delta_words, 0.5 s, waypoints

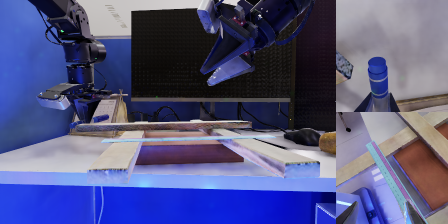R 77 -50 332, -71 68 17, 42 22 88, 48. L -225 43 524, -2 97 24, -93 -11 36, 16. Camera 125, 0 5 100, 100 0 0

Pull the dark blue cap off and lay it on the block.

R left 1 up 2 near 1 tipleft 1 close 1 L right 50 up 57 near 31 tipaway 24 cw 23 tipleft 16 close 16
